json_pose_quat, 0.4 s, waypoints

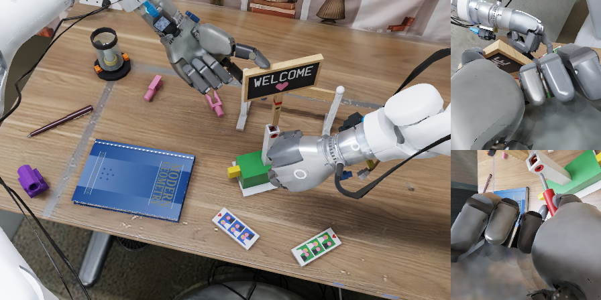R 456 29 176, 66 27 -70, 48 -87 12, 12, tips -39 -154 232, -38 -173 231, -11 -138 135, 9 -142 131, 21 -151 119. L 501 102 337, -53 -85 3, -4 -1 -100, 66, tips -63 134 231, -64 216 230, -18 148 133, 0 151 127, 13 162 117. Camera 28 57 903, 51 11 -86, 20 -98 0
{"right": {"position": [0.456, 0.029, 0.176], "rotation": [0.041, -0.887, -0.255, -0.383], "gripper": 0.012, "thumb": [-0.039, -0.154, 0.232], "index": [-0.038, -0.173, 0.231], "middle": [-0.011, -0.138, 0.135], "ring": [0.009, -0.142, 0.131], "little": [0.021, -0.151, 0.119]}, "left": {"position": [0.501, 0.102, 0.337], "rotation": [0.206, -0.182, -0.673, 0.687], "gripper": 0.066, "thumb": [-0.063, 0.134, 0.231], "index": [-0.064, 0.216, 0.230], "middle": [-0.018, 0.148, 0.133], "ring": [0.000, 0.151, 0.127], "little": [0.013, 0.162, 0.117]}}

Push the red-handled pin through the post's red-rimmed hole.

{"right": {"rotation": [0.041, -0.887, -0.255, -0.384], "gripper": 0.000}, "left": {"position": [0.500, 0.103, 0.322], "rotation": [0.204, -0.178, -0.674, 0.688], "gripper": 0.023, "index": [-0.064, 0.215, 0.230]}}
